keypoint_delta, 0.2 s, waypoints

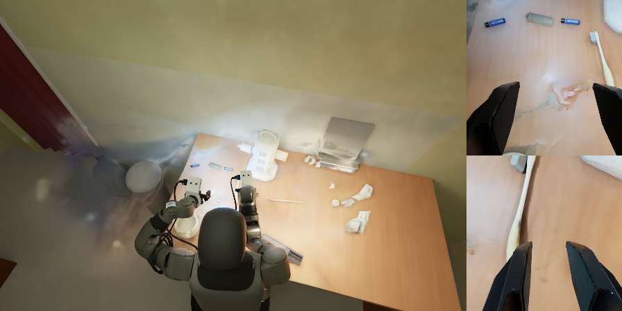R 50 1016 487, -6 87 48, 99 1 11, 27. L -130 924 447, 23 65 73, 97 -9 -23, 60. Camera 1074, 0 83 56, 100 0 0

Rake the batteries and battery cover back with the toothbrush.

R512487502492496504500496508 L511502503498505498498503498
